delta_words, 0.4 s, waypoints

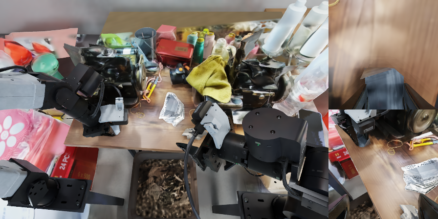R 47 375 155, -73 49 49, 55 0 83, 71. L -194 499 230, 30 95 3, 12 -1 -99, 36. Camera 515, -3 86 52, 100 4 0

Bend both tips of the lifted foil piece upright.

R left 1 away 1 tipaway 0 open 1 L left 1 down 2 tipaway 0 close 2
